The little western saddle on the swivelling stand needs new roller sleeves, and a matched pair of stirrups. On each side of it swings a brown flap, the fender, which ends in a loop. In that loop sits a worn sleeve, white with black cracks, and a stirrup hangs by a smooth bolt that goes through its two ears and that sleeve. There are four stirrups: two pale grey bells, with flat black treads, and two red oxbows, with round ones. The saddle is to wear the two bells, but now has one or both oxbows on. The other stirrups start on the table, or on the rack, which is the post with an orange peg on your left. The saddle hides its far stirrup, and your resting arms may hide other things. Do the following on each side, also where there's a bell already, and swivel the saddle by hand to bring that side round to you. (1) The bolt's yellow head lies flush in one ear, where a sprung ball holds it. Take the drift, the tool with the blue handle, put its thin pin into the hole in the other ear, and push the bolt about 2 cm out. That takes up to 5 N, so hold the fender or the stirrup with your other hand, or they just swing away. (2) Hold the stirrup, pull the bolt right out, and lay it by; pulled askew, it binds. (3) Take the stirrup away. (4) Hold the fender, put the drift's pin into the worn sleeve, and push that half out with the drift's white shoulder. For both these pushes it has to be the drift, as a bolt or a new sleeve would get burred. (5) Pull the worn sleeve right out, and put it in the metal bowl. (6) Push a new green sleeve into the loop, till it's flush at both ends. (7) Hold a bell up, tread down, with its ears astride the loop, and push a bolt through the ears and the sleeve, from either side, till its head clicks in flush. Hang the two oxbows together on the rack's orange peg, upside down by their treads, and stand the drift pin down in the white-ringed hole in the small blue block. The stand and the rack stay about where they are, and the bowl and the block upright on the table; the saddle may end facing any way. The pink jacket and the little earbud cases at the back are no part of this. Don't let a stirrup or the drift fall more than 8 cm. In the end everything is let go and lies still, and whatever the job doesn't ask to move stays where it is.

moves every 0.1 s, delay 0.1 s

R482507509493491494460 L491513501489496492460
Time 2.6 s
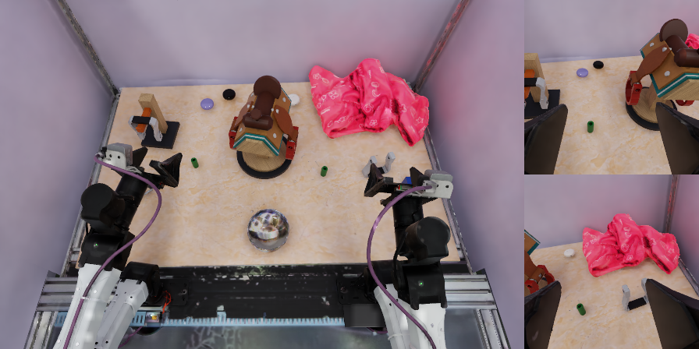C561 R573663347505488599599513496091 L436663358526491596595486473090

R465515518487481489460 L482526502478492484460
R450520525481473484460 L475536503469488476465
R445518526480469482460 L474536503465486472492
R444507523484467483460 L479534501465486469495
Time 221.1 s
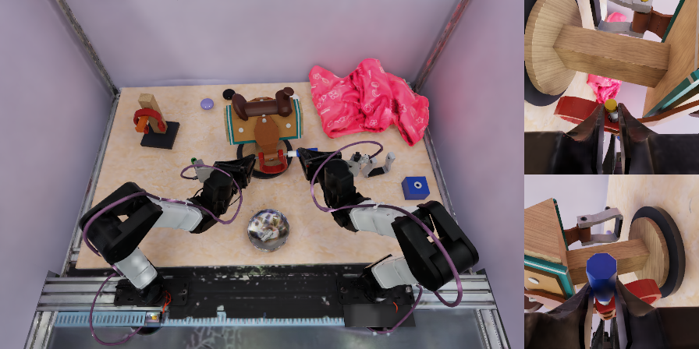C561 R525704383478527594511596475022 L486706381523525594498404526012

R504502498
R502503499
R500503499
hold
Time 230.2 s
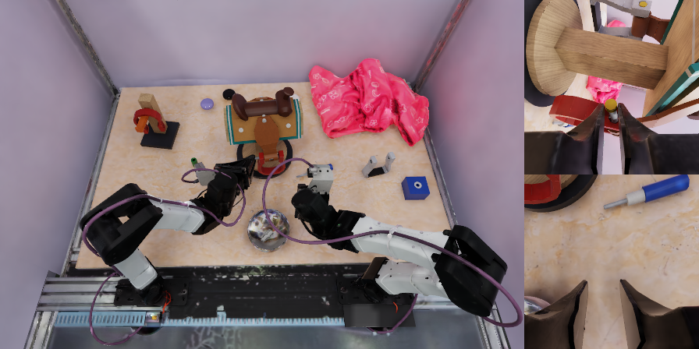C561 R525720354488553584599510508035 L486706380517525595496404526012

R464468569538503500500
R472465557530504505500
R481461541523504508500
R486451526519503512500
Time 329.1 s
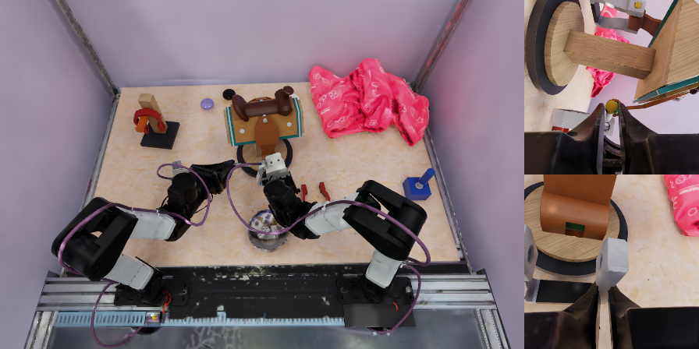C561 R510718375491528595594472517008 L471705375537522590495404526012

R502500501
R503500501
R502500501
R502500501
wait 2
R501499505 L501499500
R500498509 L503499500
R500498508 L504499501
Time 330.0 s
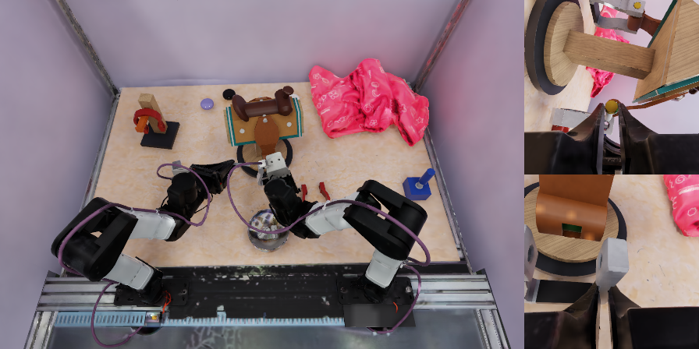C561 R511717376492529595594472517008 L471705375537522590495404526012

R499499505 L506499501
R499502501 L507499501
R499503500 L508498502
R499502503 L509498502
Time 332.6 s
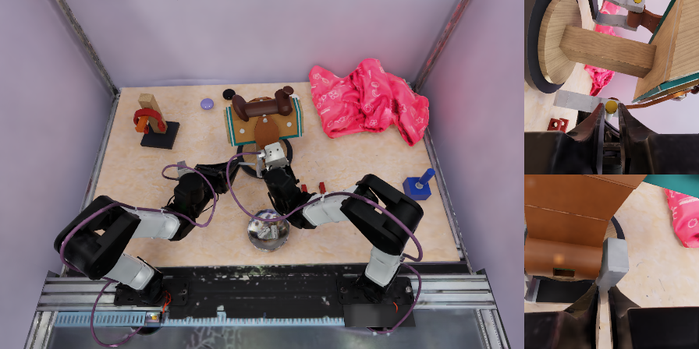C561 R510716382491529595594471517008 L475704375535522591494404526012

L493499503499484499490
L492498504500484499490
L491499504500484499490
L490500504499483499490
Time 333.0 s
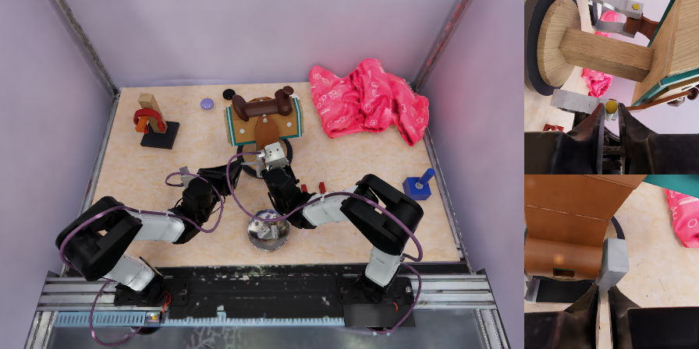C561 R510716382491529595594471517008 L476704374525522594490404526012

L490502503499487500490
L491503503499490501490
L490504503499494501490
L493504502499496501490
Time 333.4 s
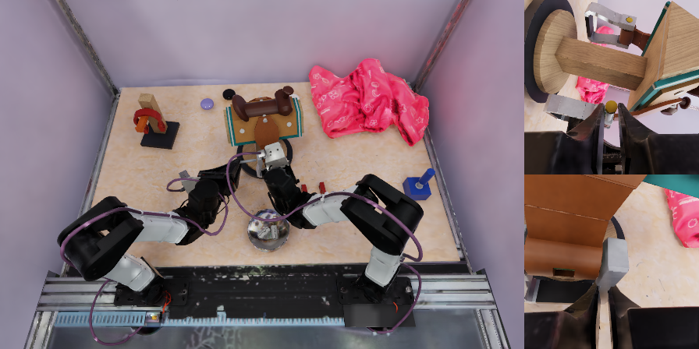C561 R510716382491529595594471517008 L476703375516522596486404524012

L495503501
L496503501
L497503501
L498502500
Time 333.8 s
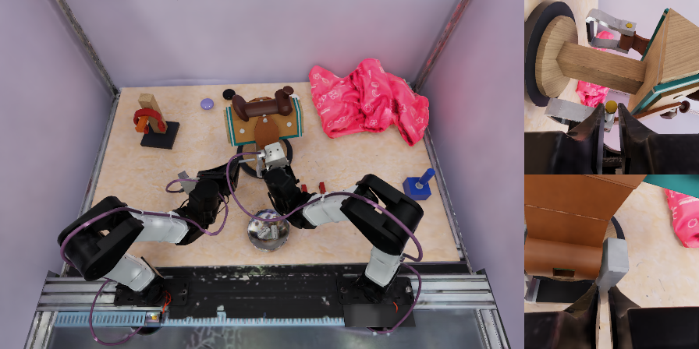C561 R510716382491529595594471517008 L475704375514522597486404524012

L498502500
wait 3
R499499501 L501501501
R499499502 L503502502
R499499502 L503501502
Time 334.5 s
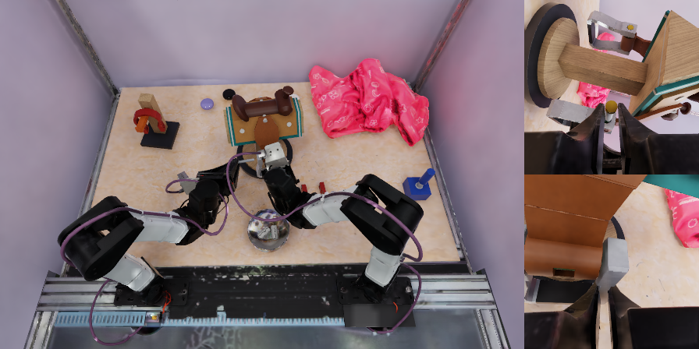C561 R509716382491529595594472517008 L474705375513523596487404525012

L503499502
L502495502
L502495502
L502495502
L502495502
L502495502
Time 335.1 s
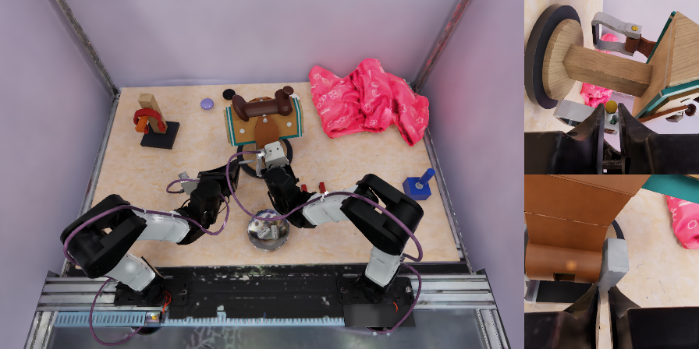C561 R509716382491528595594472517008 L475705376513524596487404525012

L501497501
hold
hold
hold
L500498500
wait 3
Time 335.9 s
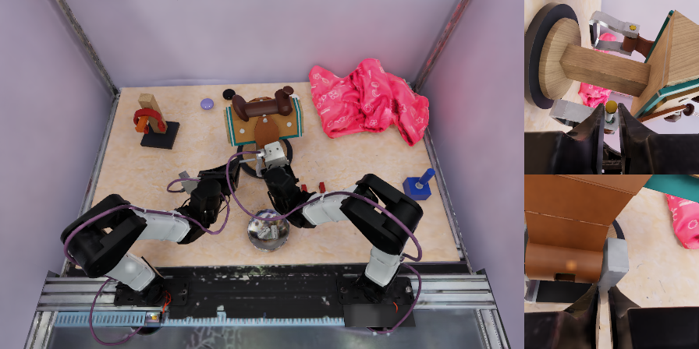C561 R509716382491529595594472517008 L475705376513523596487404525012

hold
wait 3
L504500499
L507500499
L507500499
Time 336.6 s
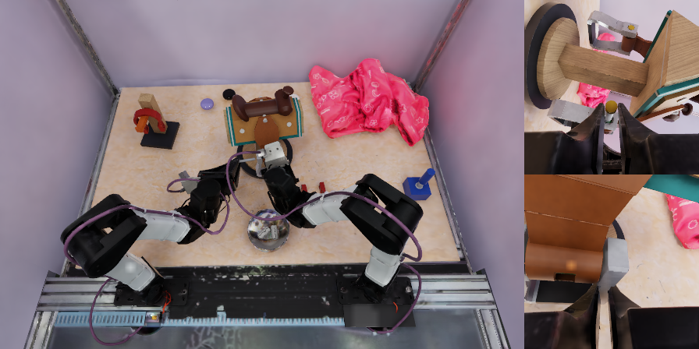C561 R509716382491529595594472517008 L475704376513523597486404524012

L506500499
L506500500
L507500500
L510501500
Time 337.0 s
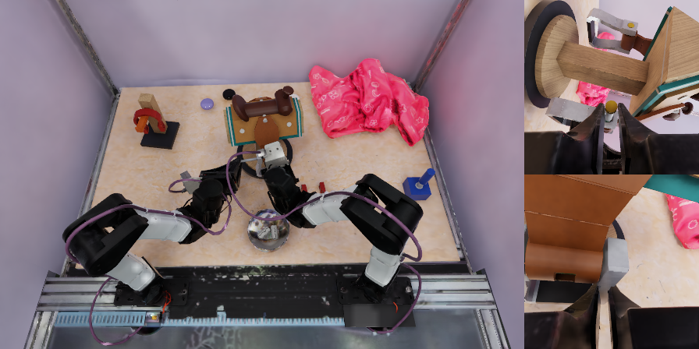C561 R509716382491529595594472517008 L476704376513522597486404524012

L510502500
L510502500
L510501500
L510501500
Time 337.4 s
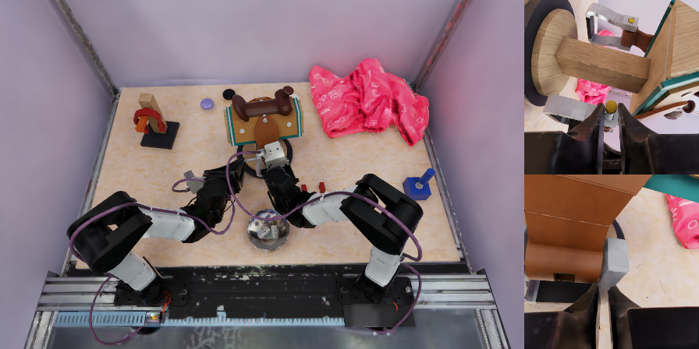C561 R509716382491529595594472517008 L479704377512522597486404524012

L511502500
L514501500
L516501500
L517501500
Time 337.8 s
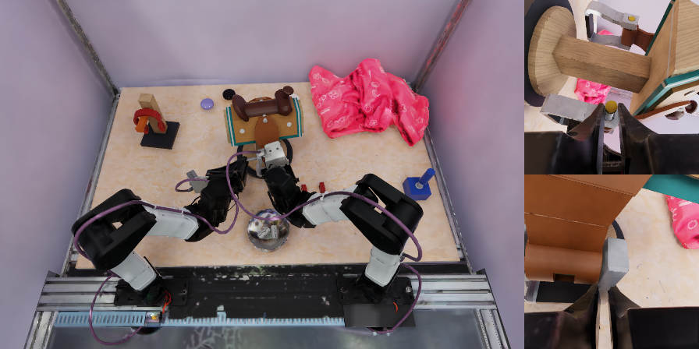C561 R509716382491529595594472517008 L481704377512522597486404524012

L518501500
L519500500
L518500500
L513500499
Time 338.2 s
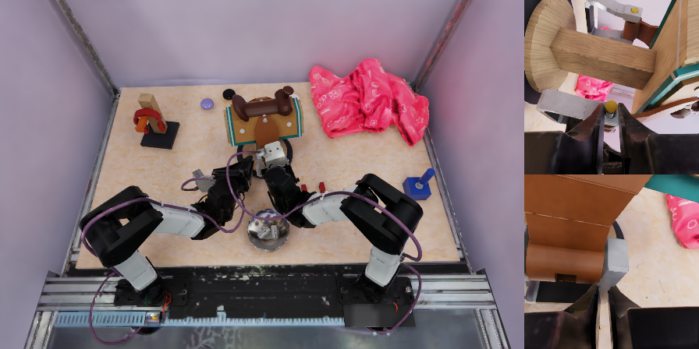C561 R510716382492529595594471517008 L485704378512522597486404524012

L509500499
L506500498
L506500498
L506500498
L506500498
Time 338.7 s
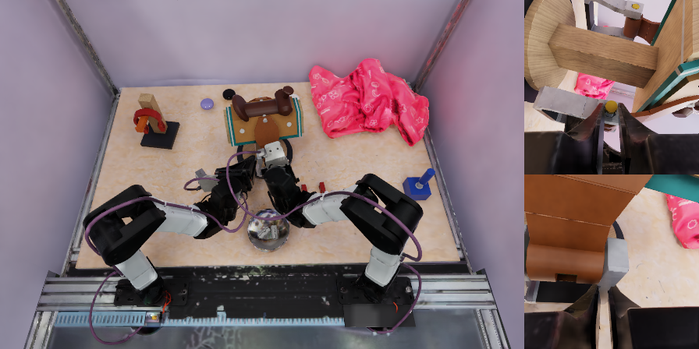C561 R510716382492529595594471517008 L486704378512522597486404524012

L505500498
L505500498
L504500498
L504500498
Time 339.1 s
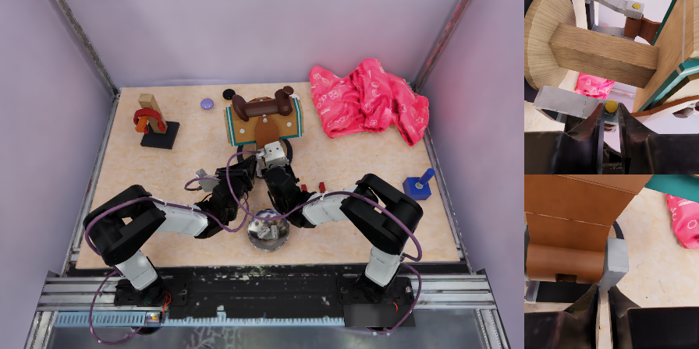C561 R510716382492529595594471517008 L487704378511523597486404524012

L504500498
L503500498
L503500499
L503500499
L503500499
L503500499
L502500499
L502500499
L502500499
L502500499
L502500499
L502500499
L502500499
L502500499
L502500499
L501500499500501500514
L500500499500501500511
L500500499500501500510
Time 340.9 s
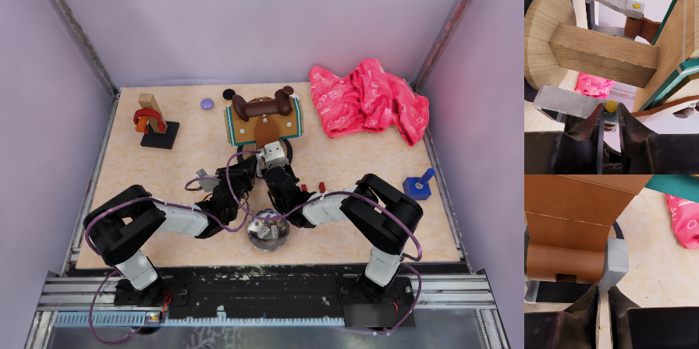C561 R510716383493529596594471516008 L487704378512522597486404524022

R498499500 L497501499
R498499499 L487501500500503501500
R498500499 L478501500500506502500
R498499499 L469502502500515504500
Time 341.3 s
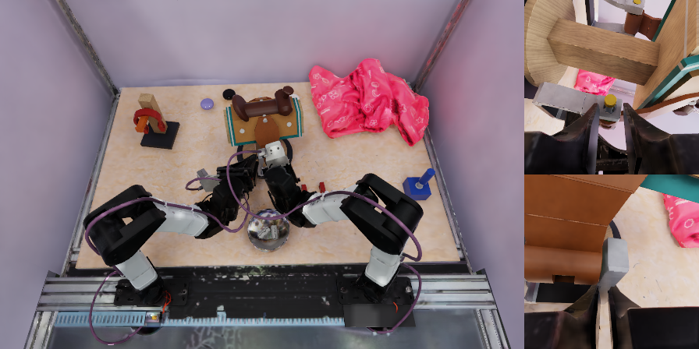C561 R510716383493529596594471516008 L488704377516523596486404525023

R498499500 L463501505501521506500
L467501508502515507486
L481503504502509507486
L495504498502504506490
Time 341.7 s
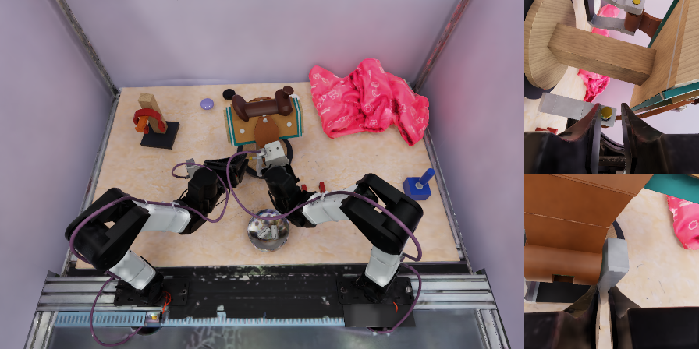C561 R509716383491529595594471518008 L481703379532523592490404528013

L495504499502499505500
L491504502502496505500
L489504505502494505500
L486505508501493505500
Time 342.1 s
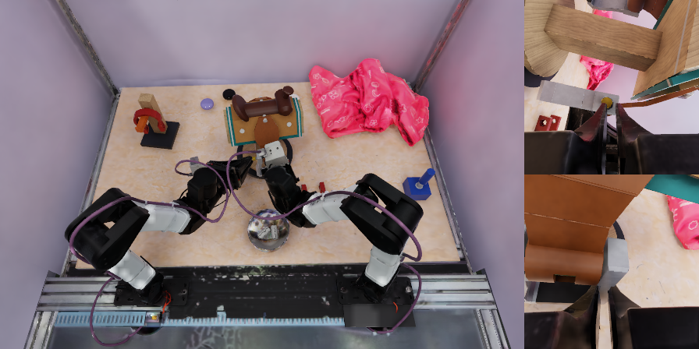C561 R509716383491529595594471518008 L484703377539523589493404528007

L485505509501492505500
L484505509501492505500
L484505510501492505500
L483505510501491505500
L483505510501491505500
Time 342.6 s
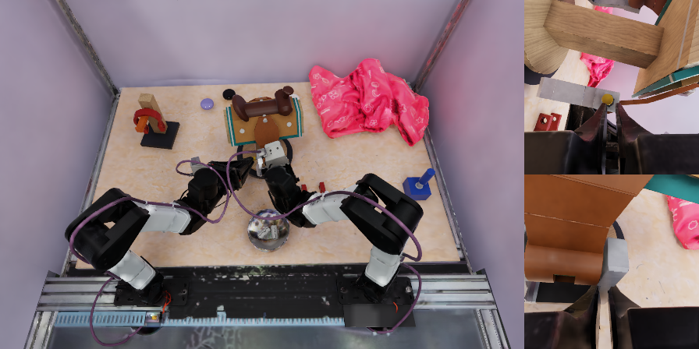C561 R510716383491529595594471517008 L485703377540523589494404527007

L484505509501492504500
L485505508501493504500
L488504506500494503500
L490504505500496502500
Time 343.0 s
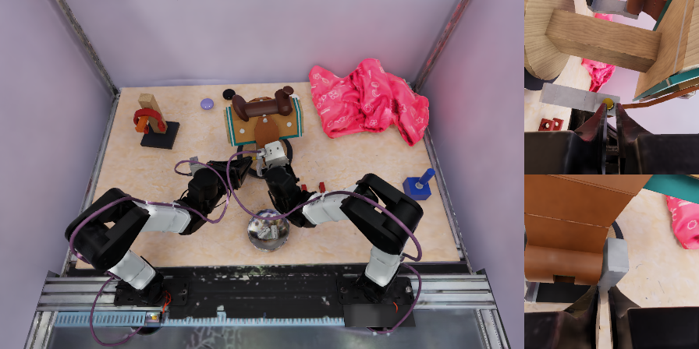C561 R510716383492529595594471517008 L483703378536523591496403526007

L493503503499497501500
L497503501
L499503499
L500503498
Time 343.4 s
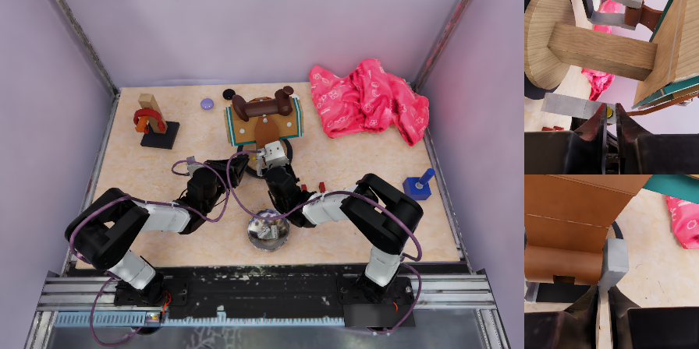C561 R510716383492529595594471517008 L481703379532522592495403525007

L501503498
L501503498
L501503498
L501502498
L501501498
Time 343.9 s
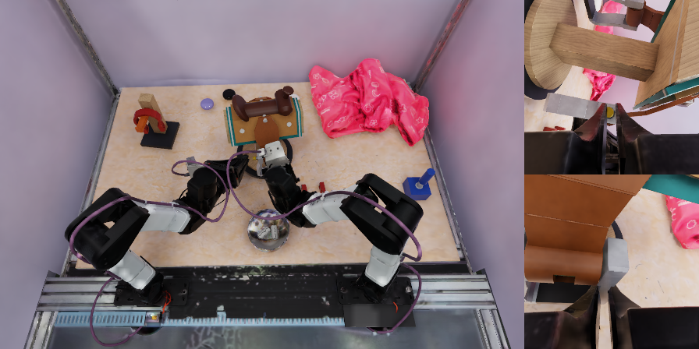C561 R510716383492529595594471517008 L481704379532523592496404526007

hold
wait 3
L504500500
L508500500
L512500502
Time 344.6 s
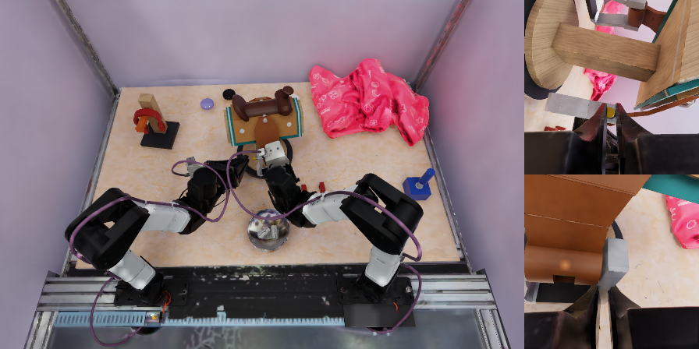C561 R510716383492529595594471517008 L481704379532524592496404526007

L515500503
R500501499 L517498504
R500502498 L517494506502498498500
R500502498 L513492507502498498500
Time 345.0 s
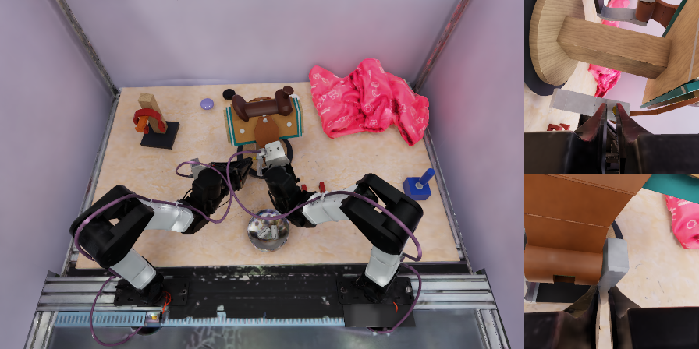C561 R510716383492529595594471516008 L485706379533526591497404528007

R499502498 L509492506502498498500
R495502497499498501492 L511491503502501498500
R491503496499496501492 L515491500502504498500
R488504495498494501492 L519491497502507497500
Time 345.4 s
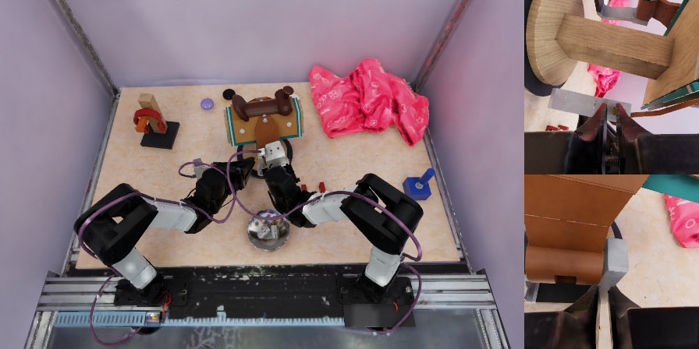C561 R510716383492529595595472516008 L486706379532526591497404528007

R484504495498492502492 L523492495501509497500
R481505494497490502492 L525493493501511497500
R478505493497488503492 L529492491501512496500
R479504494497489503492 L528491491501512496500
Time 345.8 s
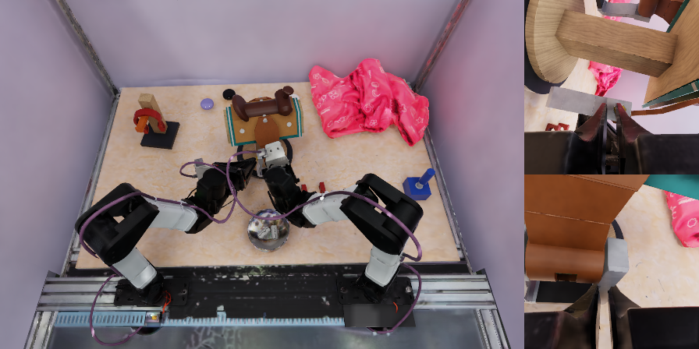C561 R509717382491530595594472518008 L487707378535526590497404529006

R481503494498490502492 L525490493502510496500
R481503494498490502492 L525489493502510496500
R481503494498490502492 L525489493502510496500
R487502496499493501492 L513489496503506497500
R492501497500496500492 L502489499503502498500
R498500499500499500492 L491489499503497499500
R503499501501502499492 L482489499504493500500
R502499500 L478487488503488501500
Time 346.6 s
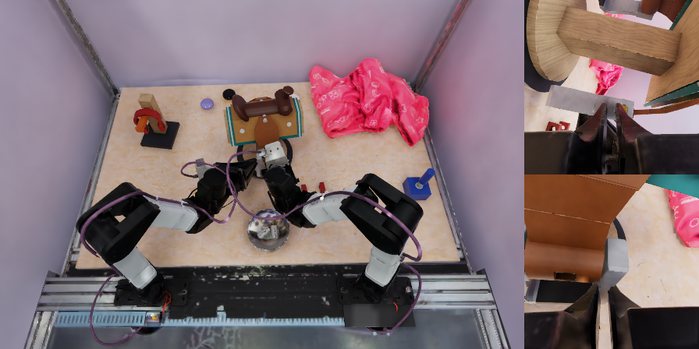C561 R509717382491530595594472517008 L487707378535526590497404529006

R502499500 L476486478502483503500
R502499500 L477487471501480504500
R502499500 L474491471500477505500
R502499500 L471501484499479506500
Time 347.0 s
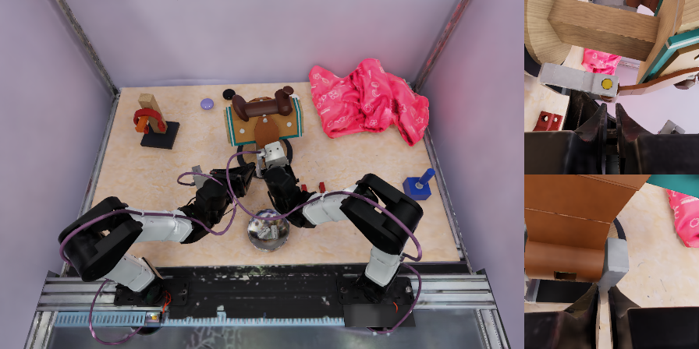C561 R509717382491530595594472517008 L487699368527522594493403525006

R502499501 L471510495498483506500
L474513503498487506500
L478512503498490505500
L482509503499492504500
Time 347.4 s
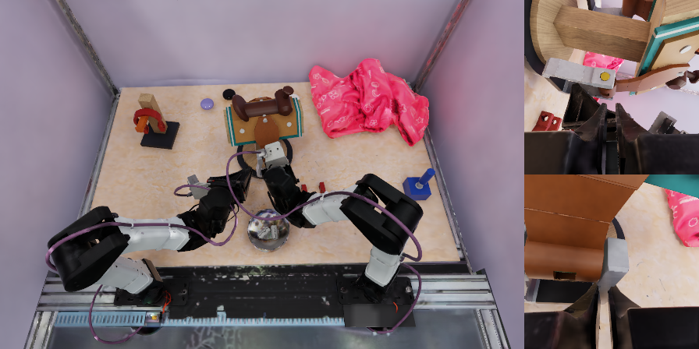C561 R510717382492529595594472517008 L484700366518524595494404526006

L484507503499493503500
L487505502499495503500
L491502501500497502500
L495500501
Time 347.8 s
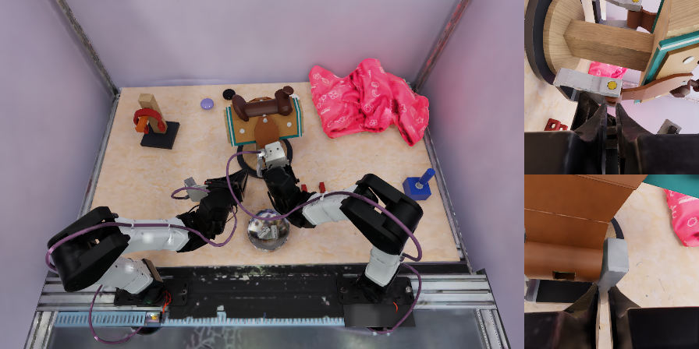C561 R510717382492529595594472516008 L481702367513526596495404526006

L497499501
hold
hold
hold
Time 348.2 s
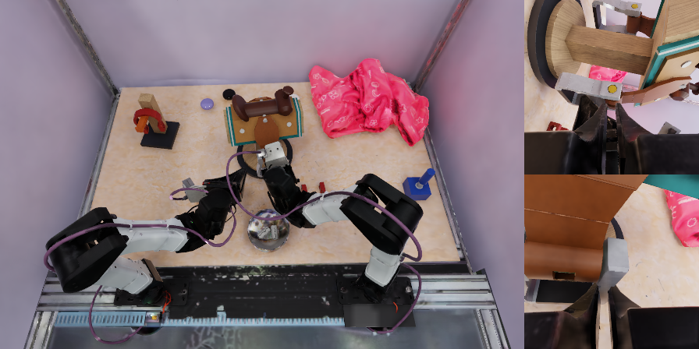C561 R510716382492529595594471516008 L480702367512526596496404526006

hold
hold
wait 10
R500501499500500500522
R500500498500500500522
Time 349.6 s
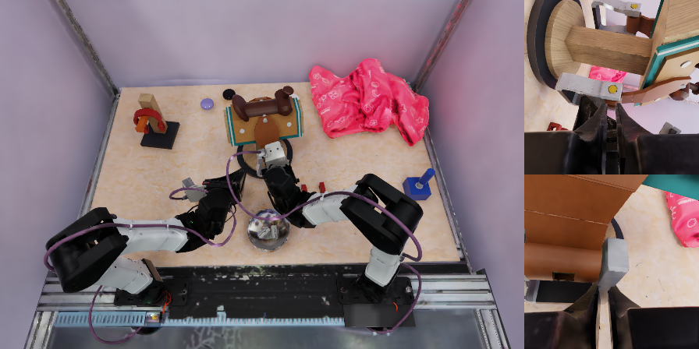C561 R510716382492529595594472516009 L480702367512525596496404526006

R500500498500500500520
R501502497
R502498487
R503493477
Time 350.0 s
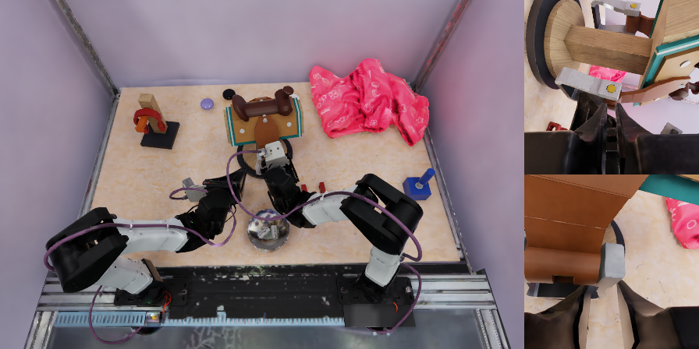C561 R510716382492528596595472516029 L480702367512525596496403526006

R499484470496500502540
R497480467493500505540
R487474476484502514540
R475469486476504522523
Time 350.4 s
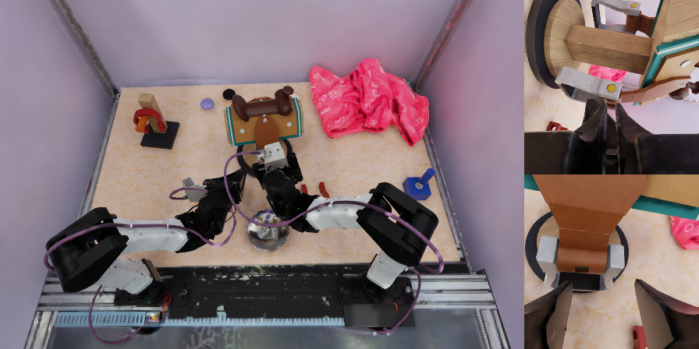C561 R506706376489527596597481517071 L480702367512525596496404526006

R478479492478504518518
R490500488482501509507
R506526483485500498500
R509531485487499494500
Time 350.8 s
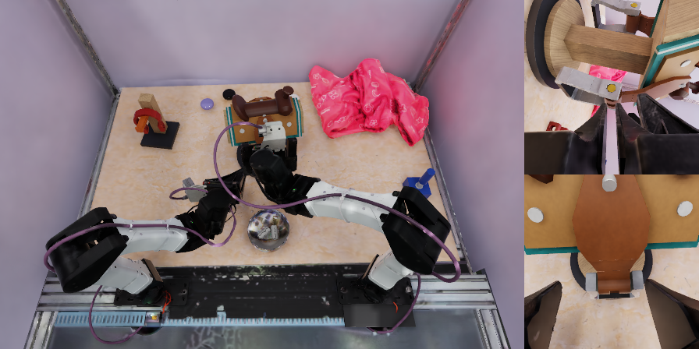C561 R499694377486534593599502514089 L480702367512525596496404526006

R507523488491499495500
R505518490493498496500
R504514493495499497500
R504511494496499497500
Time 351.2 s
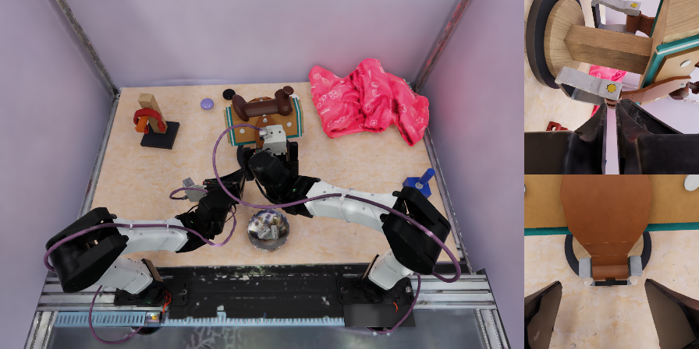C561 R500699375486541590599501515089 L480702367512525596496404526006

R503508496498499498500
R503506497
R502503499
hold
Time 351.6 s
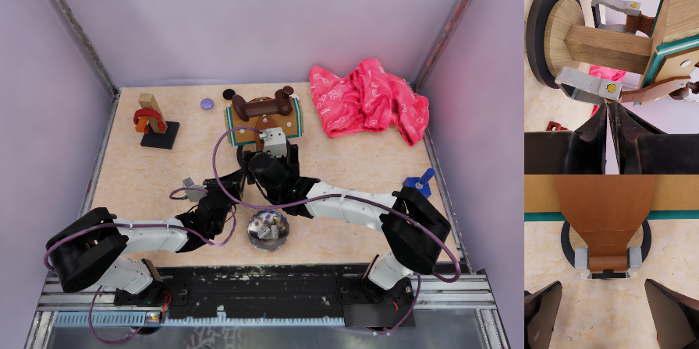C561 R501701374486544589599499516089 L480702367512525596496404526006

R500496501
R500496501
R500496501
R499496501
R499496501
R499497501
R499497501
R499498501
hold
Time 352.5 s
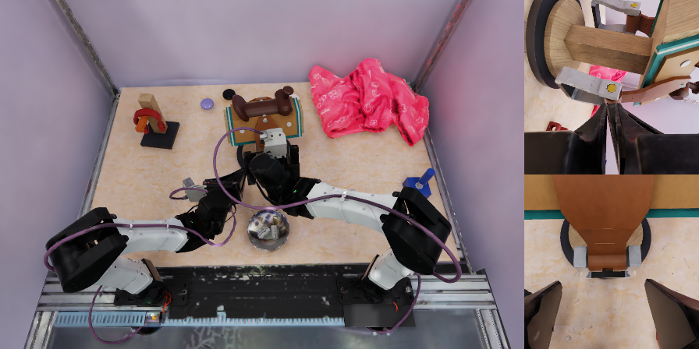C561 R501701374486543589599500516089 L480702367512525596496404526006

hold
hold
hold
hold
